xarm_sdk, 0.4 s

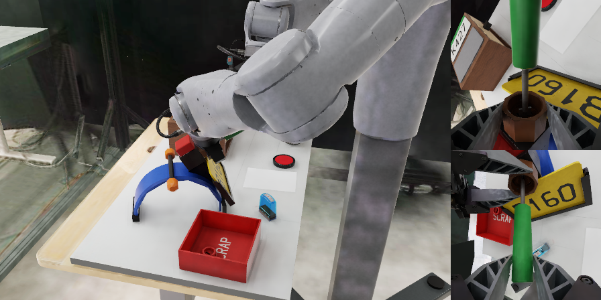R 294 -44 236, 7 45 -89, 7 -89 -44, 20. L 387 0 178, 14 -68 -72, -59 52 -61, 42. Camera 131 865 680, 20 -85 -49, -97 -23 0
right.set_servo_cartesian([293.7, -44.2, 235.7, -153.6, -5.4, 2.0])
right.set_gripper_position(215)
left.set_servo_cartesian([386.7, 0.1, 178.0, -139.6, -19.0, -147.1])
left.set_gripper_position(453)

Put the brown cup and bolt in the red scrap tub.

right.set_servo_cartesian([295.4, -38.4, 238.5, -179.0, -10.5, 21.3])
right.set_gripper_position(0)
left.set_servo_cartesian([386.6, -0.2, 178.0, -139.5, -19.0, -147.1])
left.set_gripper_position(0)
